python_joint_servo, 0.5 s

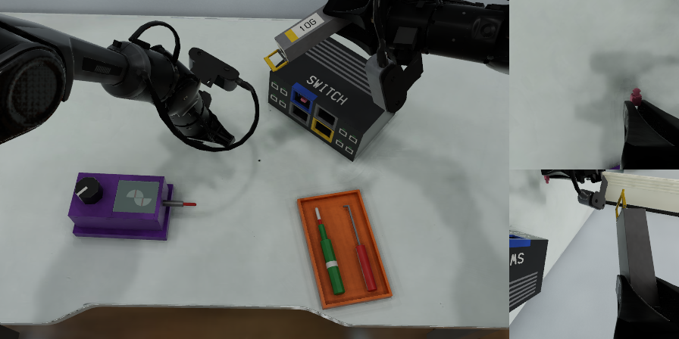R joints 4 119 -64 -72 -53 -62, 464 -111 268, 51 80 -32, 2 36 93, 24. L joints -29 141 -85 18 20 -12, 429 81 48, 28 -8 -96, -54 -84 -8, 8. Camera 1 0 707, 48 -1 -88, 0 -100 1
right.servo_j([0.061, 2.068, -1.117, -1.251, -0.918, -1.088])
right.gripper.move(0.024)
left.servo_j([-0.509, 2.465, -1.481, 0.311, 0.342, -0.206])
left.gripper.move(0.008)

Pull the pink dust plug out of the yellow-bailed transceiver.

right.servo_j([0.059, 2.082, -1.120, -1.254, -0.937, -1.086])
right.gripper.move(0.000)
left.servo_j([-0.527, 2.548, -1.641, 0.085, 0.595, -0.057])
left.gripper.move(0.000)
